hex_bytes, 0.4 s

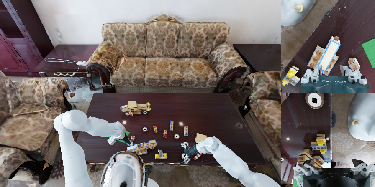R 243 1111 430, -71 71 3, -5 0 -100, 100. L -103 1135 543, 34 93 11, -61 13 78, 49. Camera 1262, -2 71 70, 100 3 0

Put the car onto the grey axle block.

80080080080080080000183A76A7FB8797D6D5481A
